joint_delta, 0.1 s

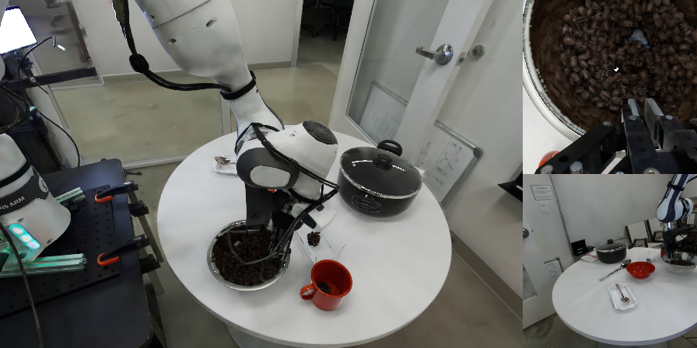R joints -21 41 -4 -115 1 146 -1, 485 -229 68, -19 5 -98, 39 92 -3, 13. Camera 260 -578 658, 36 68 -64, 90 -44 3

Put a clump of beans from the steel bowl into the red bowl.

R512461488442547530595503
